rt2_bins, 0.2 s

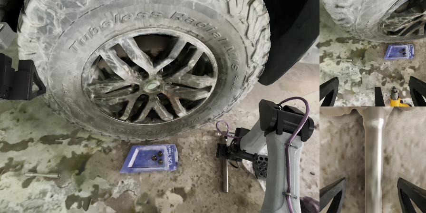R 373 -349 22, 35 -5 -94, -20 -98 -2, 66. L 272 273 617, 47 1 -88, 2 -100 0, 90. Camera 45 -3 872, 59 -1 -81, -1 -100 1

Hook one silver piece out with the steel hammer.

0 129 128 131 129 127 128 66 128 128 128 128 128 128 0
